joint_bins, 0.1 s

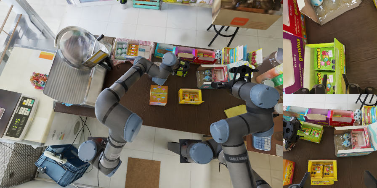R joints -73 -53 -113 -78 82 16, 366 -403 415, 48 0 -88, -2 -100 -1, 87. L joints -122 -127 -79 -40 81 76, 586 -239 133, 25 -35 -90, -89 29 -36, 28. Camera 74 0 1195, 28 2 -96, 2 -100 -2

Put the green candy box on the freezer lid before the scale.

128 128 128 128 128 128 254 128 128 128 128 128 128 18
